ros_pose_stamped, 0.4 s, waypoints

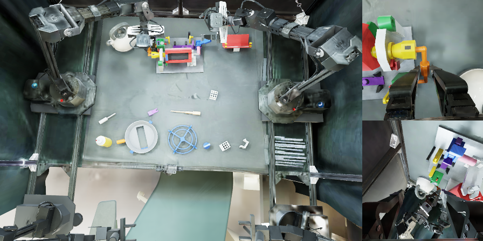R 276 -98 155, 21 79 -58, -89 -10 -45, 64. L 210 130 67, -35 -2 -94, -6 100 0, 17. Camera -291 -28 1016, 18 0 -98, 4 -100 0
right_pose: {position: {x: 0.2759, y: -0.0981, z: 0.1545}, orientation: {x: -0.723, y: 0.515, z: 0.163, w: 0.430}}
right_gripper: {position: 0.0638}
left_pose: {position: {x: 0.2097, y: 0.1299, z: 0.0667}, orientation: {x: 0.028, y: -0.984, z: 0.003, w: 0.177}}
left_gripper: {position: 0.0166}

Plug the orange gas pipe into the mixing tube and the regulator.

right_pose: {position: {x: 0.2752, y: -0.0980, z: 0.1548}, orientation: {x: -0.720, y: 0.519, z: 0.164, w: 0.431}}
left_pose: {position: {x: 0.2089, y: 0.1279, z: 0.0672}, orientation: {x: 0.031, y: -0.985, z: 0.003, w: 0.172}}
left_gripper: {position: 0.0286}
